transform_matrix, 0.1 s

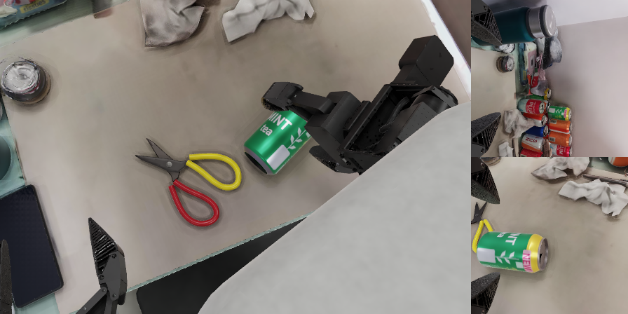R 291 -83 87, 37 31 -88, -78 -41 -47, 92. L 267 227 238, 95 -14 -28, -14 -99 2, 92. Camera 157 49 884, 15 -6 -99, -38 -92 0
right matrix: 0.511 -0.778 0.367 0.291 -0.855 -0.414 0.313 -0.083 -0.091 -0.473 -0.876 0.087; gripper: 0.092
left matrix: 0.277 -0.140 0.951 0.267 -0.019 -0.990 -0.140 0.227 0.961 0.021 -0.277 0.238; gripper: 0.092

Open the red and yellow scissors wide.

right matrix: 0.628 -0.674 0.390 0.290 -0.776 -0.579 0.249 -0.063 0.058 -0.459 -0.886 0.099; gripper: 0.083
